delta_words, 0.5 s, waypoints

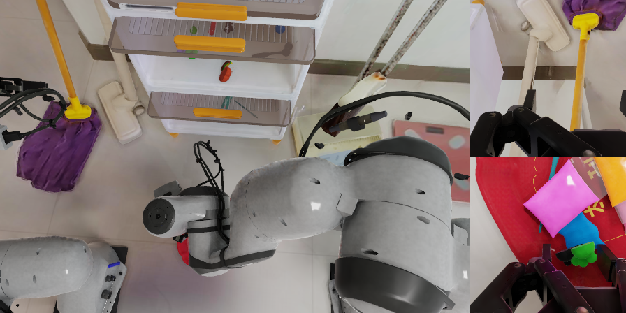R -126 945 141, 6 99 14, -36 15 -92, 53. L -438 564 352, 2 86 50, -100 -2 7, 89. Camera 969, 0 94 33, 100 0 0

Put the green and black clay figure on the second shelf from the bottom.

R right 0 tipaway 0 close 15 L right 0 open 1
